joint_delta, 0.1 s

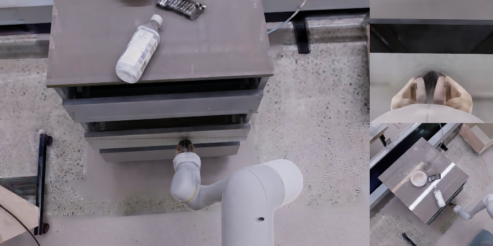R joints -2 63 41 107 -138 59 -48, 647 -75 -435, 81 -1 -59, 1 100 -1, 0. Camera 225 -42 830, 37 -3 -93, -8 -100 0

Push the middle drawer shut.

R503500496492503493498500
